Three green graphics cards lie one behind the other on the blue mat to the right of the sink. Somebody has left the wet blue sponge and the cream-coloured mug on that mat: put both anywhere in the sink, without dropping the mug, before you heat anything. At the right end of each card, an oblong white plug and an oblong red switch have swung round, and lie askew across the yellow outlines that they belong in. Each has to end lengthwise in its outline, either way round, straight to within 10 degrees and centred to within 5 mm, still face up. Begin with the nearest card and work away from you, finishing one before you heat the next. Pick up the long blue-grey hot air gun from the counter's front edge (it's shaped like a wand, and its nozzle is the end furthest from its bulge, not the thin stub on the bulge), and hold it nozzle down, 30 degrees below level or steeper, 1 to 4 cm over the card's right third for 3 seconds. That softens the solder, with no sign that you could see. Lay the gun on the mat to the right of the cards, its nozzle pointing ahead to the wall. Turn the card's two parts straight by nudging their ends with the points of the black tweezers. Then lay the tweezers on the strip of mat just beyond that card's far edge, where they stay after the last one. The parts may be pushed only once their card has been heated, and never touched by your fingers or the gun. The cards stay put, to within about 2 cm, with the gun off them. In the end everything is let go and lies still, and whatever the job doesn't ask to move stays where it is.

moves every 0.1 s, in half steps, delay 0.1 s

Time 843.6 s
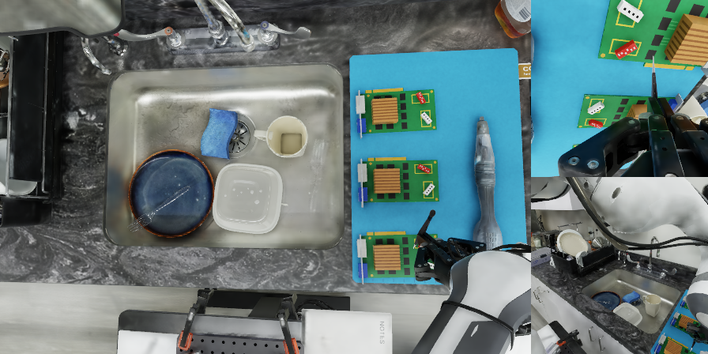C581 R545696237468586540407480469004e478573167

R519468474536472491496
R518468481531478494496
R517472488527484496496
R519478492524488496496
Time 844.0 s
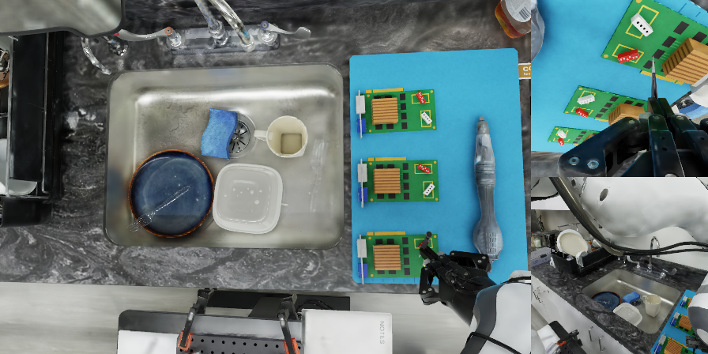C581 R546695231465582546414490451004e479572164

R518482494522490495496
R518484497520494498496
R518488500517498498496
R520492501516500500496
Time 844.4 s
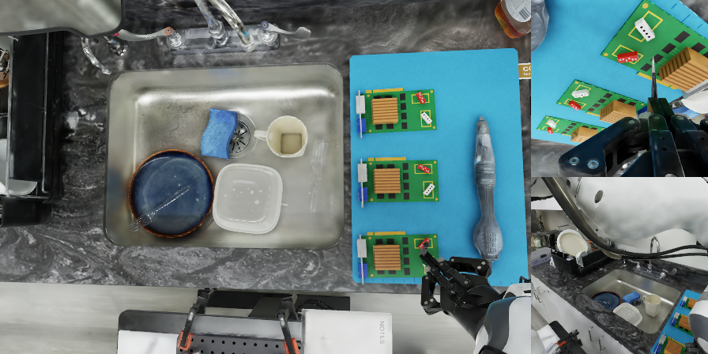C581 R546695229463580548418497443004e480572163

R520492504513502503496
R521490507510504503496
R524488509510506503496
R524488512507506504496
